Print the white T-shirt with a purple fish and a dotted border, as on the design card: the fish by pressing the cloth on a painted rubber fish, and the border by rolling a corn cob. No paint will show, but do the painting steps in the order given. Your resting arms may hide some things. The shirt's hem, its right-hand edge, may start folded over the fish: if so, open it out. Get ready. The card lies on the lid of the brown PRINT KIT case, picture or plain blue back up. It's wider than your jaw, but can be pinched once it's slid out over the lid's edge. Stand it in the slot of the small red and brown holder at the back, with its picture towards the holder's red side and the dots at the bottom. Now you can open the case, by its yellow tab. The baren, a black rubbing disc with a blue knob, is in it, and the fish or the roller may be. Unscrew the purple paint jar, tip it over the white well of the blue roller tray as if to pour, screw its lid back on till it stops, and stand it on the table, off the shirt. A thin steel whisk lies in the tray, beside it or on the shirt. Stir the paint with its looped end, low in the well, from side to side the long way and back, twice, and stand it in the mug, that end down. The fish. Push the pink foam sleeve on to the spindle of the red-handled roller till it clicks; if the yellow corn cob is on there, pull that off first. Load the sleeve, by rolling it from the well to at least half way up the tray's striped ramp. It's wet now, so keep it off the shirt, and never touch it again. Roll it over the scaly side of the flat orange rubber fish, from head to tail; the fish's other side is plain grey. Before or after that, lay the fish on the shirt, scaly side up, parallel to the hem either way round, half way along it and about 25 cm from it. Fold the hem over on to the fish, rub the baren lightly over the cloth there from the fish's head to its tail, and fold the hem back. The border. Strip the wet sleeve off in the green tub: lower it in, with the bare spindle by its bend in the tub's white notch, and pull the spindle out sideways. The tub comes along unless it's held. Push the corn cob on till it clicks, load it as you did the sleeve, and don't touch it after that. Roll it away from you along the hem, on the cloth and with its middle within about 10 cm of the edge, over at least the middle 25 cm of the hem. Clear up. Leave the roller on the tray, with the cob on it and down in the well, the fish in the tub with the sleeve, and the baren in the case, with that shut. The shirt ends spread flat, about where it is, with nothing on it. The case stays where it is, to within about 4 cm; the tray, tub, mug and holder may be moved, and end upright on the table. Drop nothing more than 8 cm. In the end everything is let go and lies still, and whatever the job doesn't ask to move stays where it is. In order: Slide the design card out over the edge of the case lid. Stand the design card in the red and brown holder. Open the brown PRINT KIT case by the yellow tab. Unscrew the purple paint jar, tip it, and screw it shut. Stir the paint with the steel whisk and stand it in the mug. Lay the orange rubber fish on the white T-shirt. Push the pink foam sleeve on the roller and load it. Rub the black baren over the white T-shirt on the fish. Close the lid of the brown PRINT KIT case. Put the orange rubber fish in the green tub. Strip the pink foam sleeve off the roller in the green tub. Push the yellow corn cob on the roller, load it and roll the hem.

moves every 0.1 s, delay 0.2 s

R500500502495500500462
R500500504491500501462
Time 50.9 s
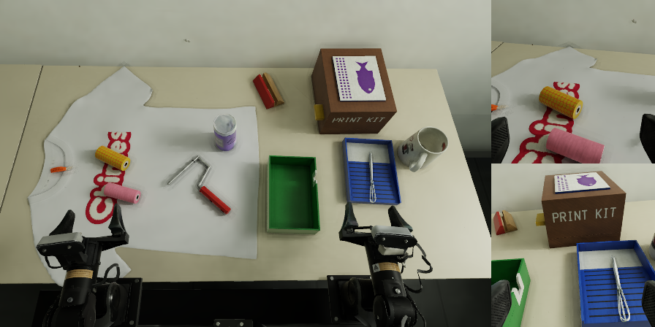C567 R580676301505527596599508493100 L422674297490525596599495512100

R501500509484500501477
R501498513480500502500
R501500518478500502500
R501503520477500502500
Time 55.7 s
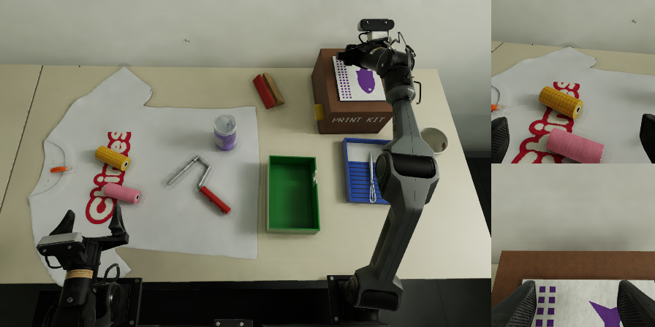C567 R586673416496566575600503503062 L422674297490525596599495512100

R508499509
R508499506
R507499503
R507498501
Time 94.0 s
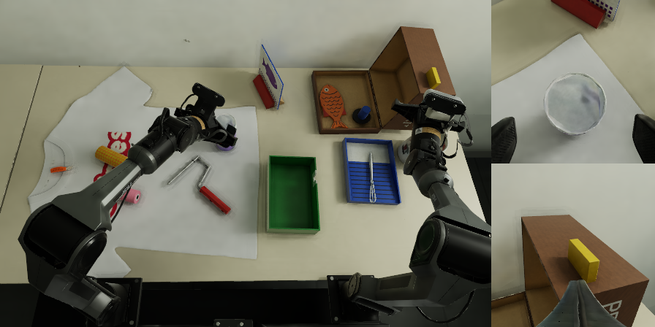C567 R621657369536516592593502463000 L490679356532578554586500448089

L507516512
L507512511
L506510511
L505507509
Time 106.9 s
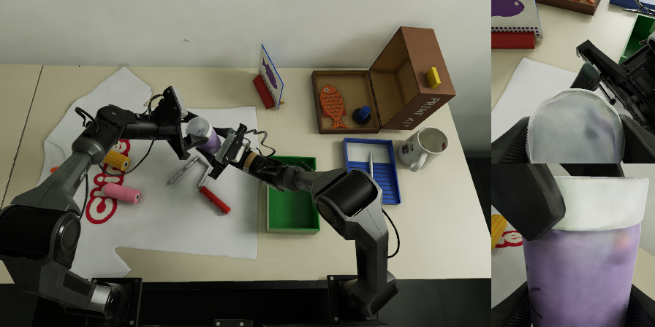C567 R478689349416517552550484585062 L480674348571562533544499410063

L499502502493475497490
L498502501493475497490
L498503501493475498490
L497503501493475498490
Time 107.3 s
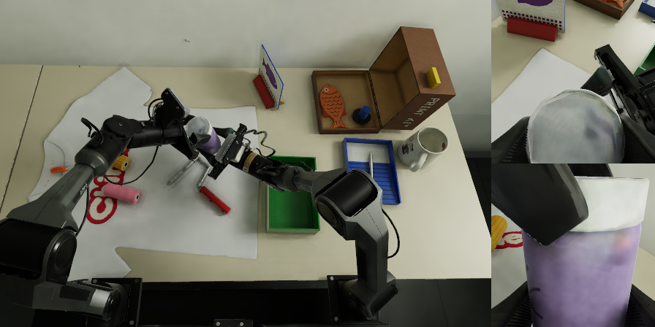C567 R478689350416517552550485585062 L480674349563563545563493422063

L497502501493475498490
L497502501493475498490
L496502501494475498490
L496501501494475498490
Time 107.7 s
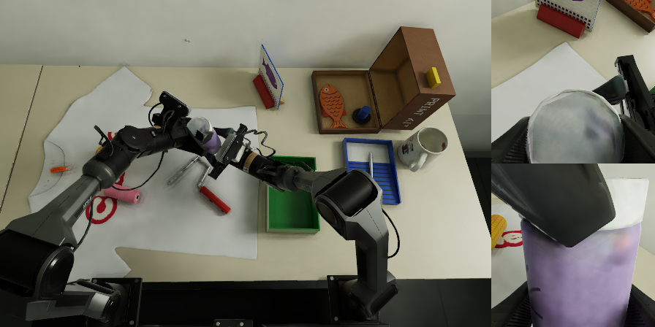C567 R478689350417517553551485585062 L480674349550566555580488442063

L497501501494475497490
L497501502495474497490
R500498502 L498501502495475497490
R500498502 L498501502495475498490
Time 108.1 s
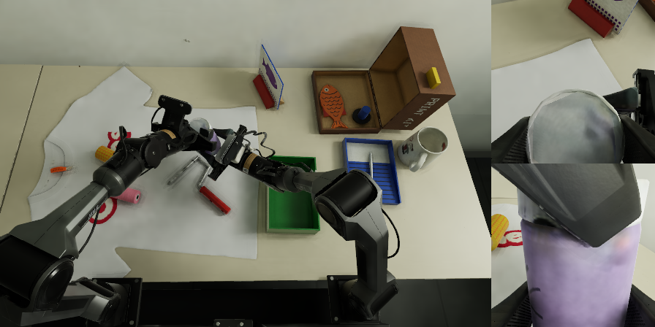C567 R478689349416518552550486585062 L479674349535570562593483466063

R500498502 L497501503495475499490
R500498503 L497501503495476499490
R500498502 L497501503495476499490
R501499502 L497502503496477500490
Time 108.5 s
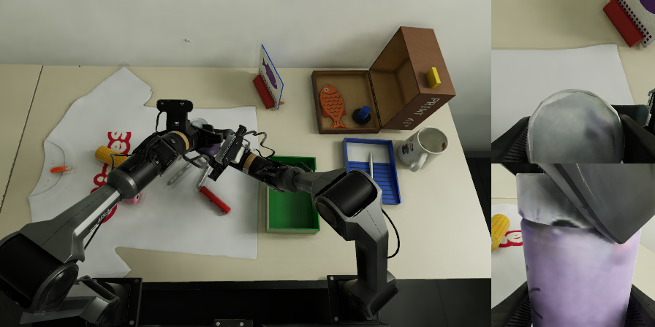C567 R478689349416517552550485585062 L478674349519574565598480494063

R500498501 L497504502495477500490
R497493499 L498511501494479502490
R496489499501499504490 L495515500493479504490
R496489499501499504490 L494515499493482505490
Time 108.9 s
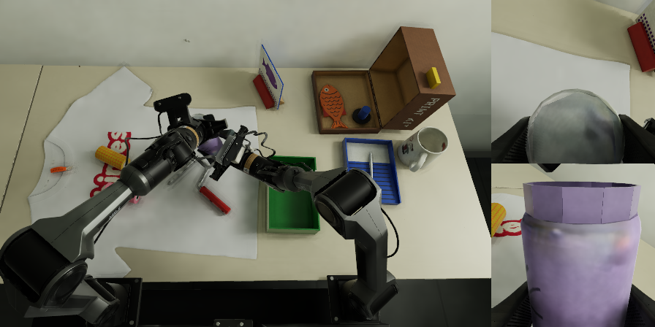C567 R479692350417521552550483585062 L479670350506576565594474523063

R497490499501499503490 L493514500494485505490
R498491500 L494514500496492506490
R498493500 L495514501498497506490
R499494501 L495509500499500506490
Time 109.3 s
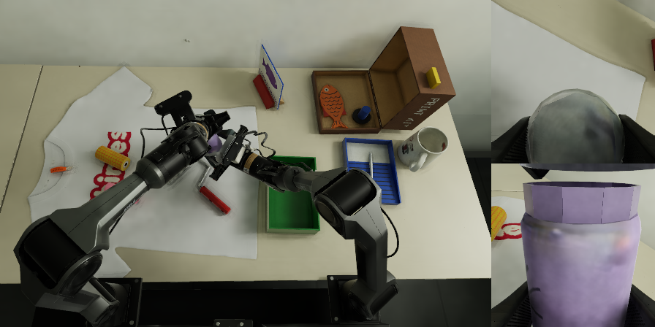C567 R479691349417519552550484585062 L478671350495580560588475541063

R499495501 L494504501499501506490
R500496501 L492497500499501506490
R500498500 L491491500499501506490
L489485499499501505490
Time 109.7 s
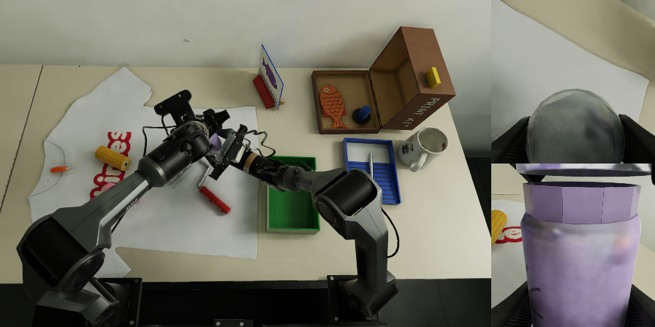C567 R478690350417518552550484585062 L477670350493580560588476542063

L488480498499501505490
L489488499499501505490
L491498500499500505490
L493507501499500505490
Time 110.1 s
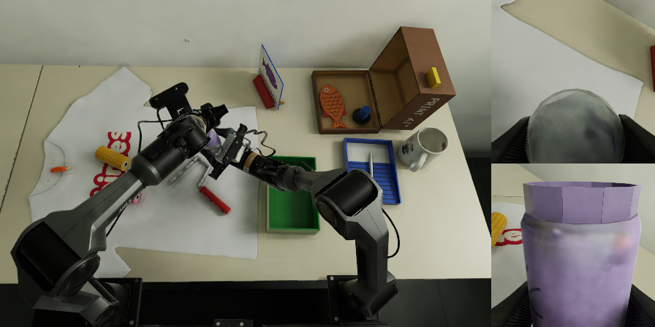C567 R478689350417518552550484585062 L476661349494580560588476541063

L494509501499500505490
L495509501499501505490
L495509501499501504490
L495509501499501504490
L495508501499500504490
L497506502500500503490
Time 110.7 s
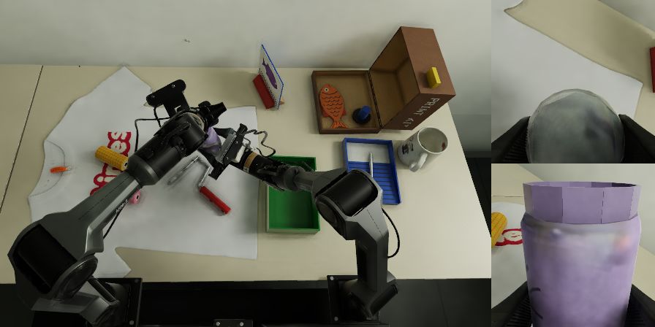C567 R478689350417518552550484585062 L475662349493580559589478541063

L499504502
L500503501
hold
hold
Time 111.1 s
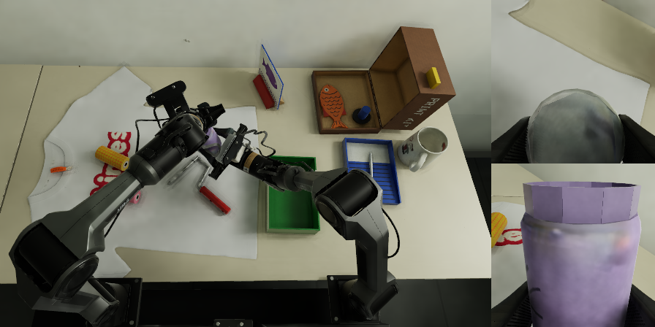C567 R478689350417518552550484585062 L474663349491580560589480541063

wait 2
R513497495
R526493490
R537489486
R542487487
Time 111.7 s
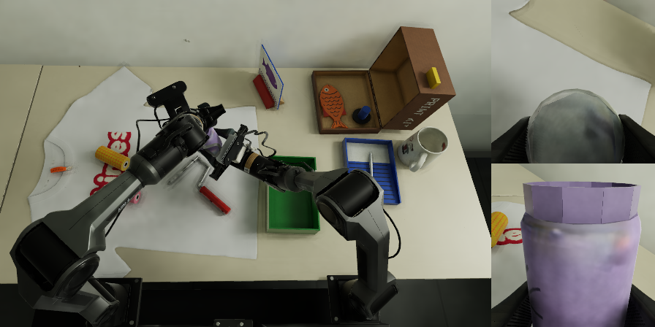C567 R481689348416518552549484586062 L474663349491580559589480541063

R537487489
R537487492498505501490
R539486495497510501490
R542485498496513502490
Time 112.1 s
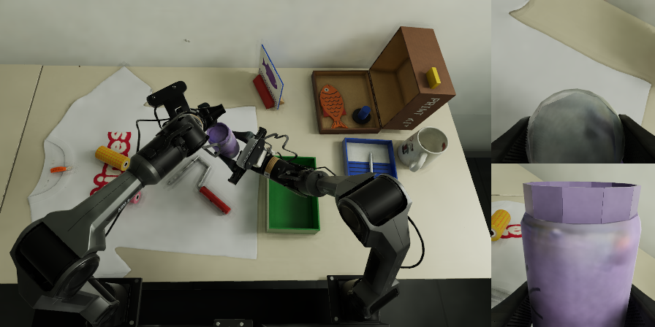C567 R494684344417518552550483585062 L474663349491580559589480541063

R546488503495515502490
R548491506495515501490
R549494506494515501490
R537498505495512500490
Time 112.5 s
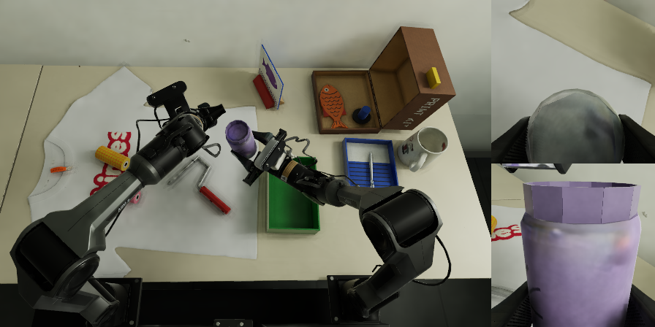C567 R508677343425518563562486577062 L474663349491580559589480541063

R537500504495513501490
R541501504494516501490
R541502504494516501490
R544503505494518501490
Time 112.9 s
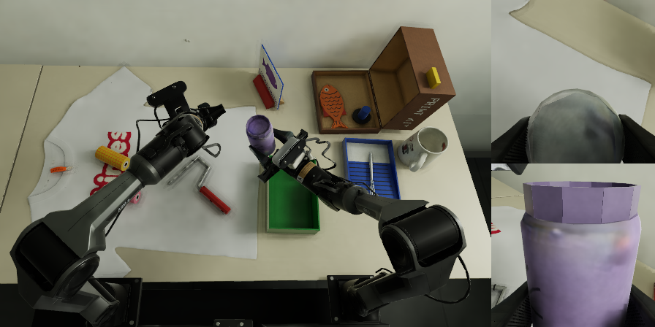C567 R518675344432519571570489570062 L474663349491580559589480541063

R547504504494518501490
R547505504494518501490
R548506504493518501490
R549507503493518501490
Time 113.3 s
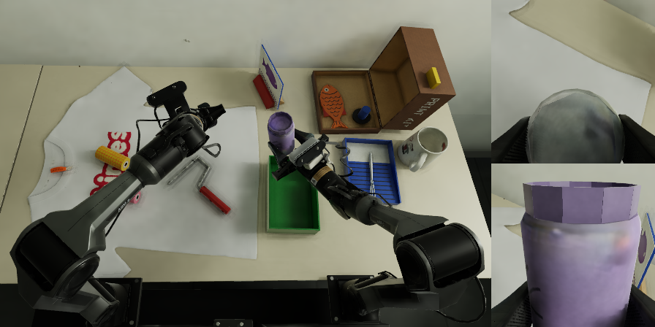C567 R532674345445521581582492557062 L474663349491580559589480541063

R550507503493518502490
R536507502495513502490
R536508502495514502490
R539509501494516501490
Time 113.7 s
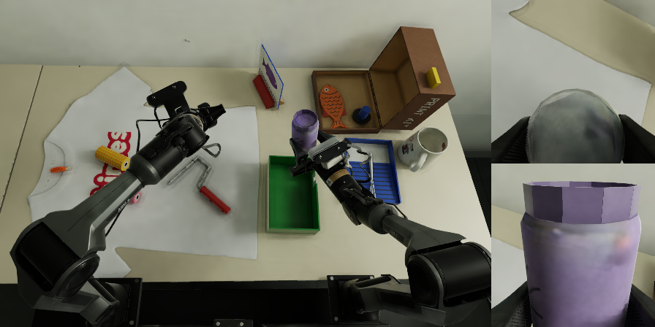C567 R547675347461525589591496542062 L474663349491580559589480541063

R541510501494517501490
R544513501494517501490
R546515501494516501490
R547515501494515501490
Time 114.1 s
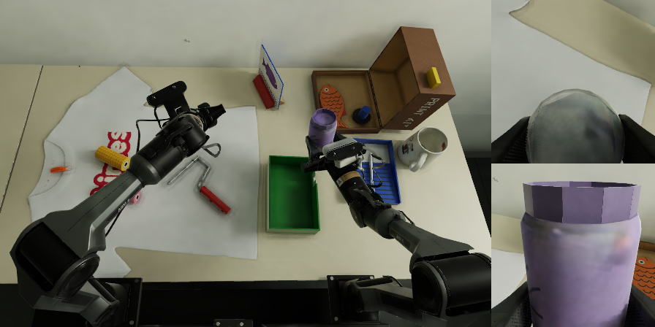C567 R557676347473527592596498528062 L474663349491580559589480541063

R546519501494515501490
R544524501494516501490
R543529500494516502490
R532524499495512501490
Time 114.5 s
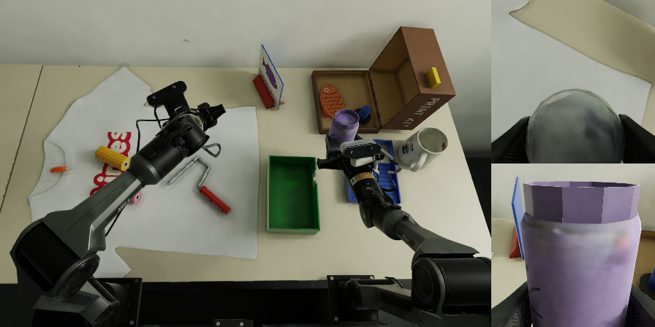C567 R571679348488531594599500512062 L474663349491580559589480541063

R533522499495512501490
R536522500495513501490
R542525500495516501490
R545523500495517501490
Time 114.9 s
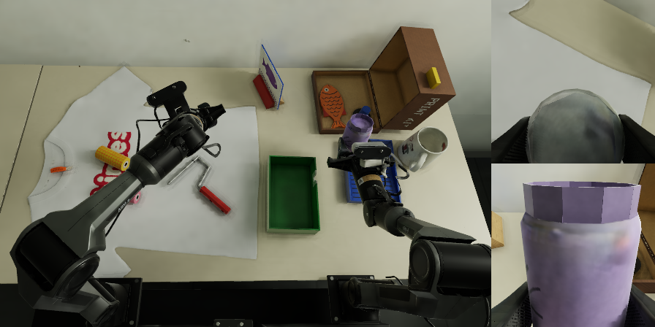C567 R582685349501535594600501499062 L474663349491580559589480541063

R547520501495517501490
R548516501496517501490
R528512502498514507490
R509511502499512514490
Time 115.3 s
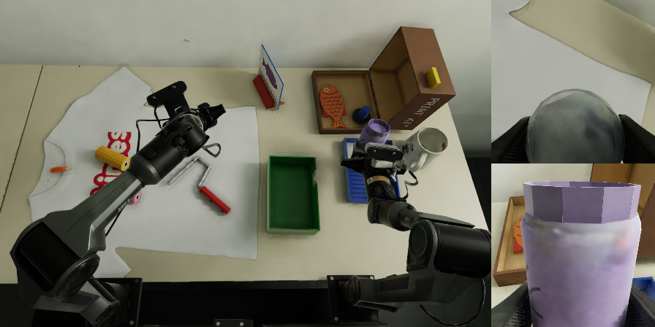C567 R597691349518539590598502479062 L474663349491580559589480541063

R495510502500511520490
R489510503500510523490
R487510503500511524490
R487508504501511524490
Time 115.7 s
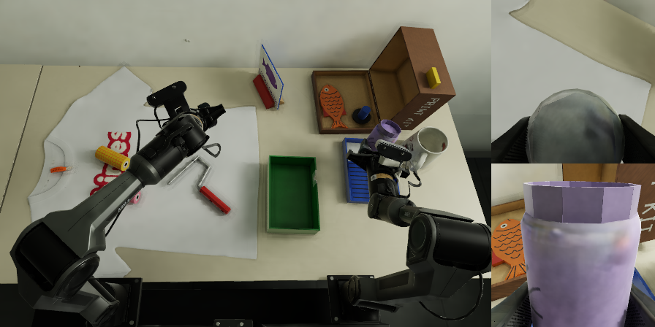C567 R597692350521541589593518469062 L474663349491580559589480541063

R488506504501511523490
R489504505501511523490
R489503505501512523490
R489501505501512523490
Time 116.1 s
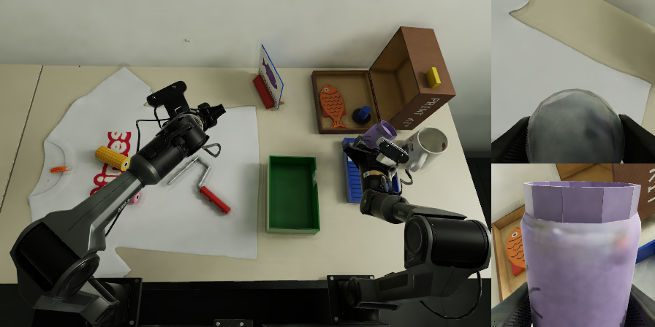C567 R593694351521544587582541460062 L474663349491580559589480541063

R490499506501512523490
R491499506501512523490
R491499506501512523490
R491499506501512522490
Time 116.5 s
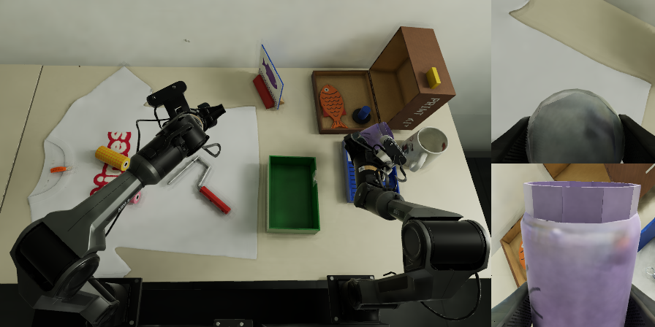C567 R590693353521548585562561451062 L474663349491580559589480541063

R491498506501512522490
R492498507501512522490
R493499507501512522490
R494500508501512522490
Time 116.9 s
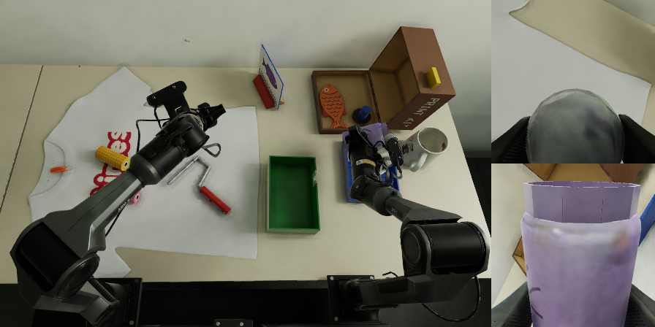C567 R587691355522550584539574445062 L474663349491580559589480541063

R494501508501512522490
R495501508501512522490
R496502507501512522490
R496503507500512522490
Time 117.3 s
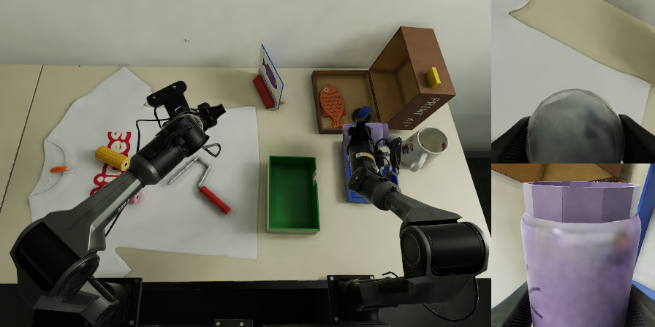C567 R586690357522552582512582445062 L474663349491580559589480541063

R497504507500512522490
R498505508500512522490
R500506508500512522490
R502507507499512522490
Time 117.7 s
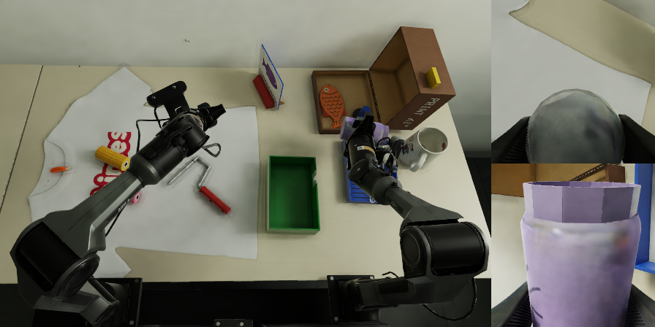C567 R586688360521554581484584448062 L474663349491580559589480541063

R504507507499513521490
R504508507499513521490
R502508504498509515490
R503508504498508514490
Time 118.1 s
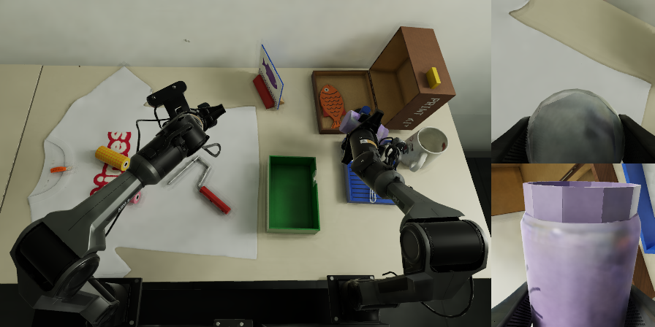C567 R587688362520557580459579454062 L474663349491580559589480541063

R503508504498508515490
R503509504498507514490
R502509503498506512490
R502509503498506511490
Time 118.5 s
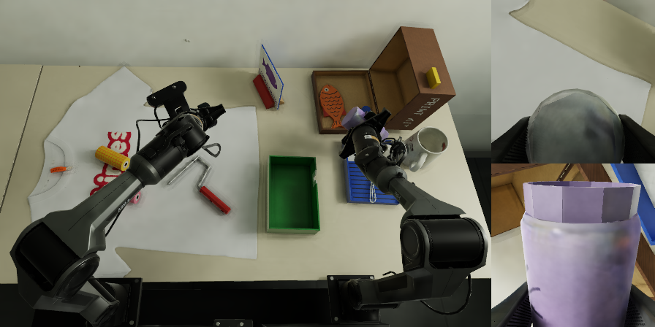C567 R589688363520559578443572460062 L474663349491580559589480541063

R500508502498504508490
R499508501498502506490
R498508500497500503490
R497508500497499502490
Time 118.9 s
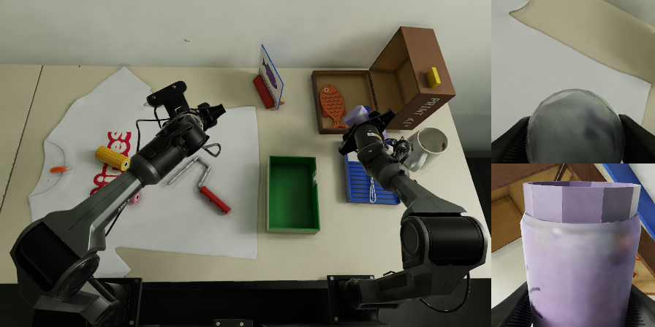C567 R590688364521560577436568465062 L474663349491580559589480541063

R497508500497498502490
R497508501497498502490
R497507501498498501490
R498504500
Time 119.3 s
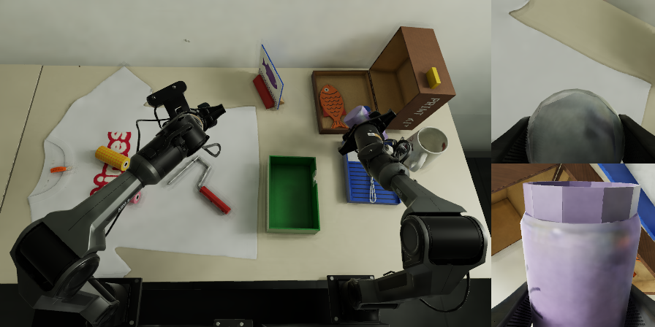C567 R589690364519562576434566464062 L474663349491580559589480541063

hold
hold
hold
hold
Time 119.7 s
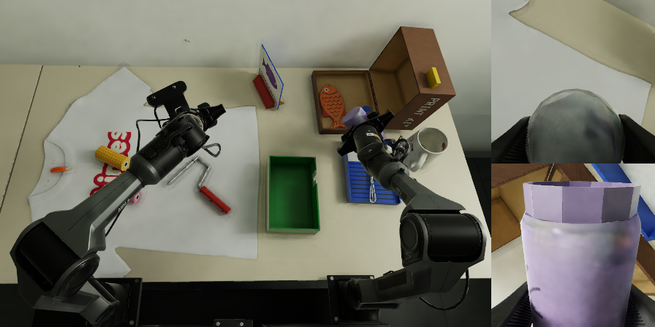C567 R589690364518562576435566463062 L474663349491580559589480541063

R499500499499498497490
R497500498499496494490
R495500495498492488490
R492500493498489484490
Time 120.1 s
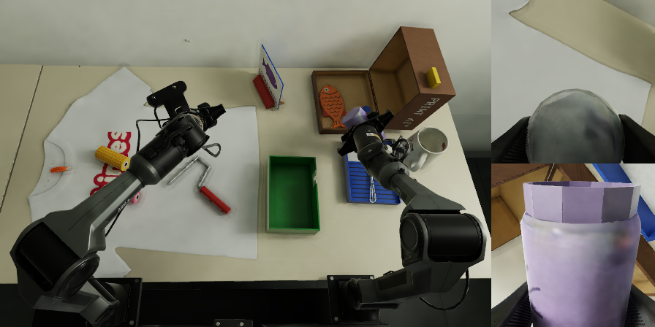C567 R589690364519562576437567461062 L474663349491580559589480541063

R492500492498487481490
R492499492499486480490
R494497492499485478490
R495496492500485478490
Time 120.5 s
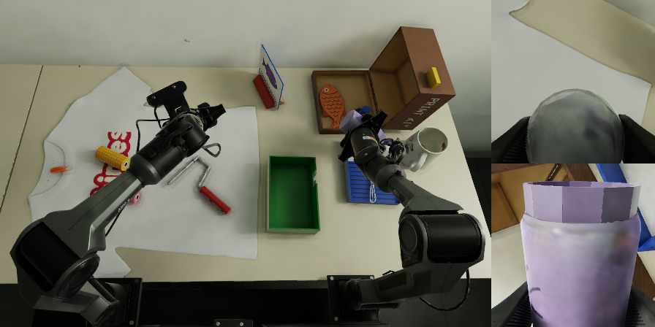C567 R587692362519561577454575451062 L474663349491580559589480541063

R496496492500485477490
R497496492500486478490
R498497492500486477490
R499497491500486477490
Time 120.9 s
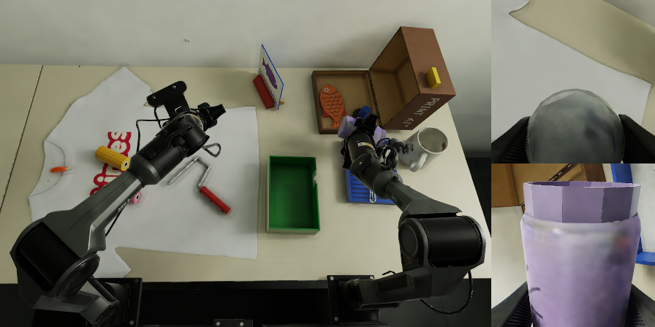C567 R586692360519559578480581444062 L474663349491580559589480541063

R500496492500486477490
R500496492500486477490
R501495493500486477490
R502496492500486476490
